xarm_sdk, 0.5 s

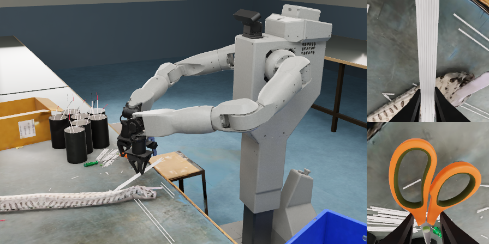R 691 -112 55, 19 -10 -98, 46 89 0, 34. L 684 161 83, -1 0 -100, -62 78 1, 17. Base. Camera 1079 1699 878, -33 -88 -34, -93 36 0
right.set_servo_cartesian([691.1, -111.8, 54.8, 179.8, 12.3, 152.3])
right.set_gripper_position(323)
left.set_servo_cartesian([684.0, 160.7, 83.2, 179.6, -0.5, -141.5])
left.set_gripper_position(165)
base.move(0.0, 0.0, 0.0)

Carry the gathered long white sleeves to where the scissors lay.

right.set_servo_cartesian([667.2, -167.5, 55.7, 179.8, 12.4, 132.4])
right.set_gripper_position(0)
left.set_servo_cartesian([727.8, 101.2, 89.3, 180.3, -0.1, -161.7])
left.set_gripper_position(126)
